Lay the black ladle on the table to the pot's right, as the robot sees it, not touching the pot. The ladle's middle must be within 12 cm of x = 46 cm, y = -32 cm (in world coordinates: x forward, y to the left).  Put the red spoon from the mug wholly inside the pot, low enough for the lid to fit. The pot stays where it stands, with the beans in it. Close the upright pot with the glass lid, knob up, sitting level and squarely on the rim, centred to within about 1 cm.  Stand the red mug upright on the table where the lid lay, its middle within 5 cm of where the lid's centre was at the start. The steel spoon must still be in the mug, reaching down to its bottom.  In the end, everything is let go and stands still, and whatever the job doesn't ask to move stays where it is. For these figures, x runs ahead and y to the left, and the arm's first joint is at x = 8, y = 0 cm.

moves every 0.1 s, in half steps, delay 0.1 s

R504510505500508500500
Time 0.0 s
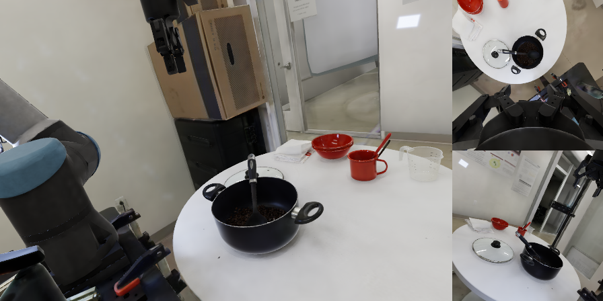C519 R471499397497600501497501400085

R508520506501514502500
R518546516503532503495
R525568524504546505495
R533592535504564505491
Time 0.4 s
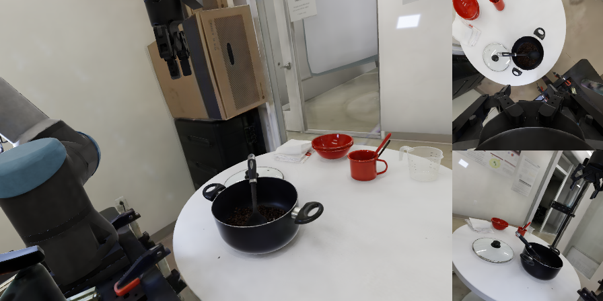C519 R474503399497600502485502401083

R536602538504572505500
R538610541505576506491
R537610539505574506495
R537610539505574506490
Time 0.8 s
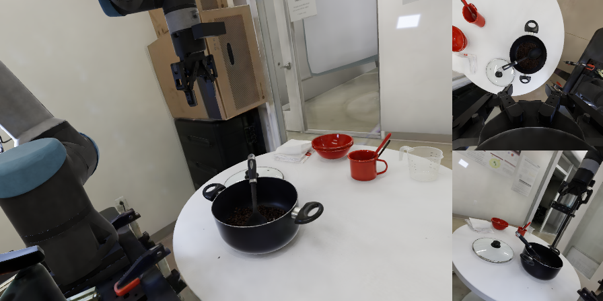C519 R481520405497600507443504418073

R537610539505574506495
R537610539505576506491
R537610539505576506500
R536610538505576506491
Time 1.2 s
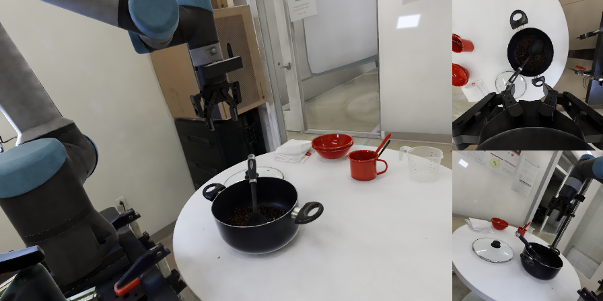C519 R489539413499599511412504453064

R534610539506574508495
R531600534505568506492
R527590533503560507500
R518564522502542506495
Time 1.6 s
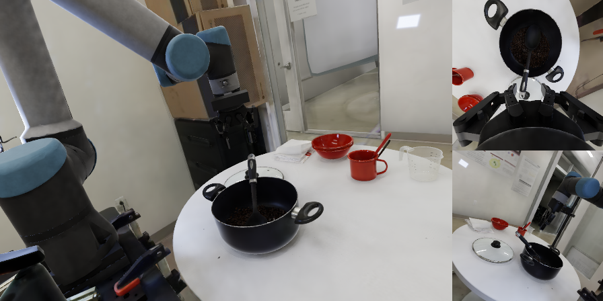C519 R497557419502599515400502497056

R509546514501528504500
R499520506501512502500
R497512503
R494504499
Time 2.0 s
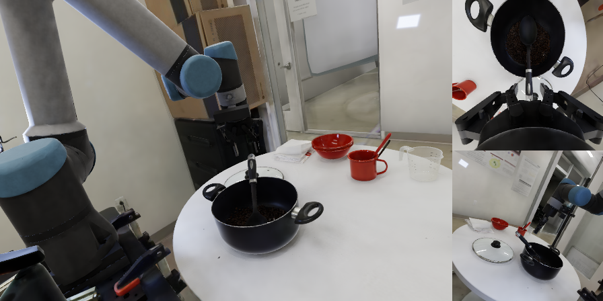C519 R499564422503599516401501514052

R494504499
R494504499
R496504498
R497502500
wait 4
R499514506503500500500
R502528512507500499500
R503554523516498497500
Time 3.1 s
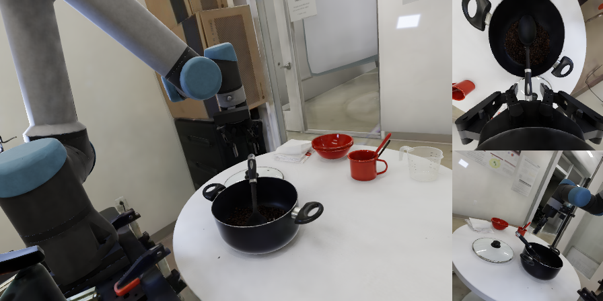C519 R499566423502599517401500513052

R507572531523498497500
R507576531522498498500
R505566525514498499500
R503550516507498499500
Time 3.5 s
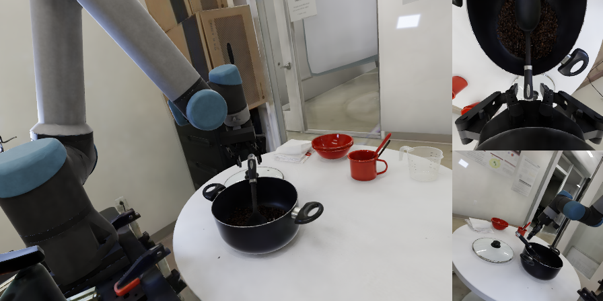C519 R500578428504596529401500512052

R502542512
R502526509
R502518506
R503506503500500500490
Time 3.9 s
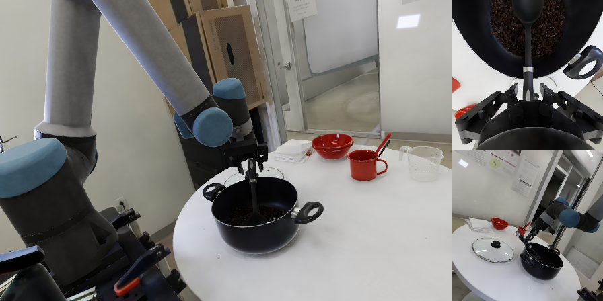C519 R500585430504595531401500512052

R503502500500500500490
R503496500500500500481
R504496502499500498489
R504494502499500498478
